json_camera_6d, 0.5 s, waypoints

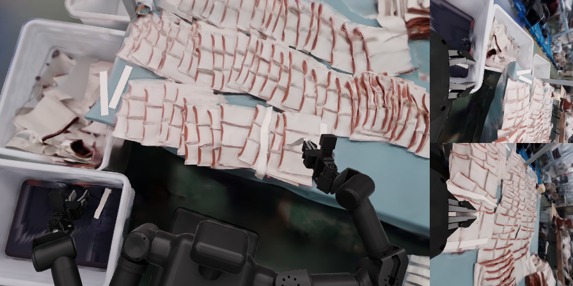R 357 8 1214, -8 -52 85, 100 0 9, 9. L -539 206 1260, 1 -48 88, 100 -1 -1, 45. Camera 1454, 0 -22 -98
{"right": {"position": [0.357, 0.008, 1.214], "rotation": [0.045, -0.857, -0.513, 0.996, -0.003, 0.092], "gripper": 0.009}, "left": {"position": [-0.539, 0.206, 1.260], "rotation": [-0.019, -0.878, -0.479, 1.000, -0.014, -0.015], "gripper": 0.045}}

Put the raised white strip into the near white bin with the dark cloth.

{"right": {"position": [0.170, -0.021, 1.180], "rotation": [-0.132, -0.831, -0.540, 0.973, -0.214, 0.090], "gripper": 0.000}, "left": {"position": [-0.388, 0.083, 1.237], "rotation": [0.204, -0.741, -0.640, 0.939, 0.333, -0.087], "gripper": 0.045}}
